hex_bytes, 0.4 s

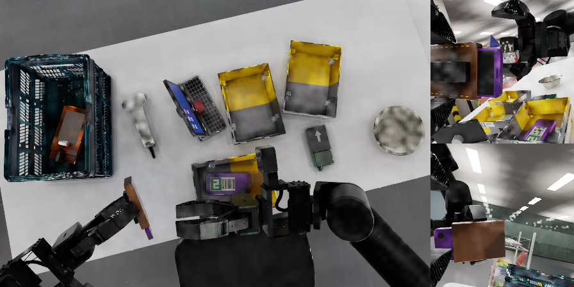R -80 573 -78, -99 -11 -9, -13 97 22, 76. L -165 594 -46, 79 12 60, -29 94 18, 70. Camera 853, -1 99 12, 100 1 0

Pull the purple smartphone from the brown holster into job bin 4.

7FC8037FD8008008003676F97267AA8C06C778AB4B
